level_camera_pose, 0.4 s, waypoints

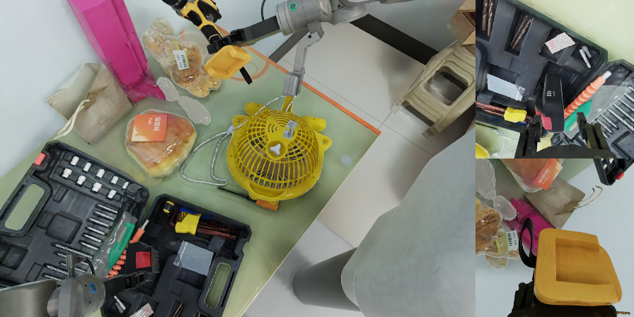R -40 484 468, -87 48 2, -38 -65 -66, 44. L -215 620 26, 3 98 19, -98 6 -16, 48. Camera 758, 0 91 41, 100 0 0
R490621367413548502462435434044 L446655257503598519402506484048

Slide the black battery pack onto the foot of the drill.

R490621367412548502462435434000 L449661256501598521401505484048
